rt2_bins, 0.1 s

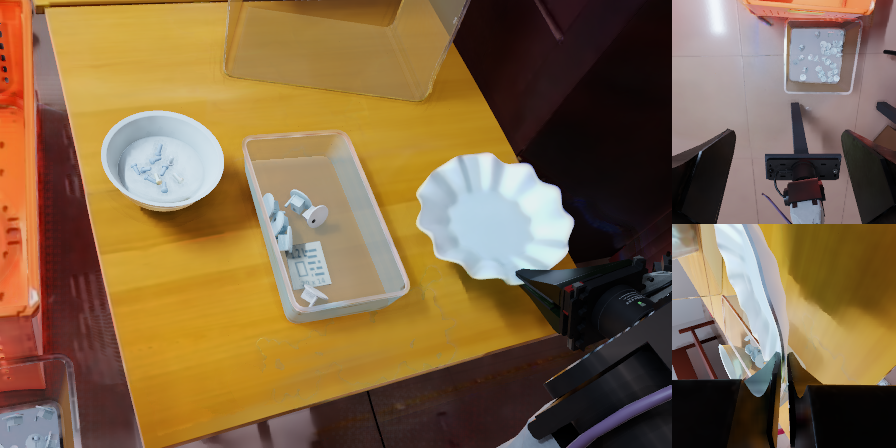R 216 -501 98, 82 -2 -57, -57 -17 -81, 5. L 270 274 310, 47 -1 -88, -1 -100 0, 87. Camera -6 7 704, 43 -40 -81, -30 -91 29

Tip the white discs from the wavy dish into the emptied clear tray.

0 128 122 120 131 125 125 255 128 128 128 128 128 128 0
